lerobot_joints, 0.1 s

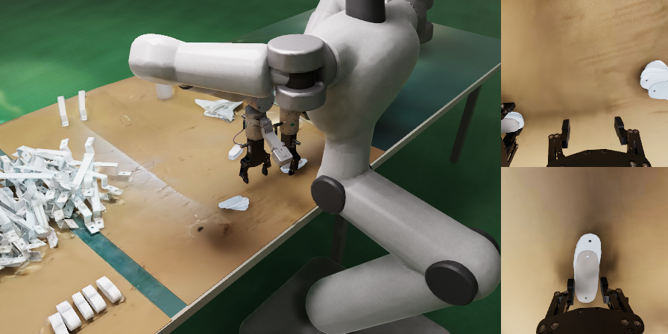R joints 82 20 -128 -109 -80 -50 27, 235 -62 13, 0 0 -100, -98 20 0, 35. L joints -86 19 126 -108 22 -6 -56, 259 58 41, 0 0 -100, 20 98 0, 62. Camera -499 892 876, 55 -59 -58, -73 -68 0
{"right_j1.pos": 82.5, "right_j2.pos": 19.9, "right_j3.pos": -127.8, "right_j4.pos": -109.3, "right_j5.pos": -79.6, "right_j6.pos": -49.8, "right_j7.pos": 27.2, "right_grip.pos": 50, "left_j1.pos": -85.7, "left_j2.pos": 19.4, "left_j3.pos": 125.5, "left_j4.pos": -108.2, "left_j5.pos": 21.6, "left_j6.pos": -6.2, "left_j7.pos": -56.3, "left_grip.pos": 87}

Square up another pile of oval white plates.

{"right_j1.pos": 82.9, "right_j2.pos": 20.4, "right_j3.pos": -127.9, "right_j4.pos": -109.8, "right_j5.pos": -79.8, "right_j6.pos": -49.9, "right_j7.pos": 27.0, "right_grip.pos": 75, "left_j1.pos": -85.7, "left_j2.pos": 19.4, "left_j3.pos": 125.5, "left_j4.pos": -108.2, "left_j5.pos": 21.6, "left_j6.pos": -6.2, "left_j7.pos": -56.3, "left_grip.pos": 88}
